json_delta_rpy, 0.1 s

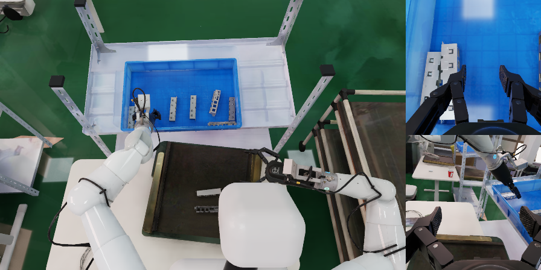R 392 -64 539, 22 97 -9, 96 -20 18, 99. L 731 320 374, 76 13 -63, 9 -99 -9, 45. Camera 59 58 1363, 48 1 -88, 1 -100 -1

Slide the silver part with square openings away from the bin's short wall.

{"left": {"position": {"x": -1.8, "y": 5.7, "z": -0.3}, "rotation": {"roll": 0.2, "pitch": 0.2, "yaw": 0.2}, "grip": 0.47}}
